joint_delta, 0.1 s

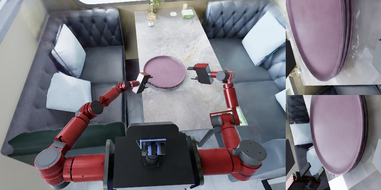R joints 162 -79 70 50 59 -70 -130, 659 -349 426, 59 61 -54, -31 -45 -84, 78. L joints -161 -109 -126 -11 3 -18 -40, 648 -30 363, 57 -54 -62, -45 42 -79, 77. Camera -151 31 1366, 56 -1 -83, -5 -100 -2

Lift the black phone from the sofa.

R505502500503501494504501 L500500500500500500500501
